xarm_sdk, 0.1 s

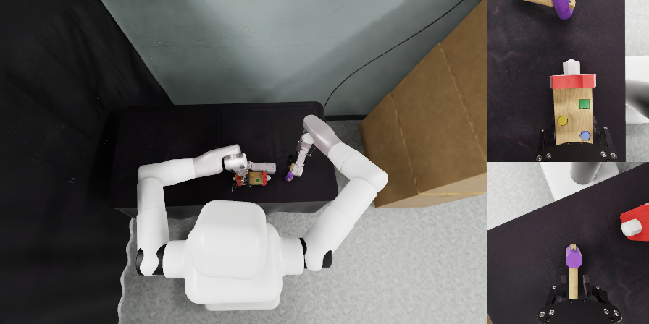R 395 -301 76, -27 11 -96, 37 93 1, 30. L 348 -73 57, 0 -25 -97, -100 1 -1, 58. Camera 19 -23 1189, 35 -2 -94, -4 -100 1
right.set_servo_cartesian([395.5, -300.9, 75.8, 179.6, -17.1, 158.5])
right.set_gripper_position(359)
left.set_servo_cartesian([348.5, -73.4, 56.5, -179.7, -14.5, -90.8])
left.set_gripper_position(696)

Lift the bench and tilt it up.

right.set_servo_cartesian([395.4, -301.1, 75.9, 179.6, -17.1, 158.4])
right.set_gripper_position(366)
left.set_servo_cartesian([348.3, -74.5, 73.4, -179.8, -14.9, -90.7])
left.set_gripper_position(211)
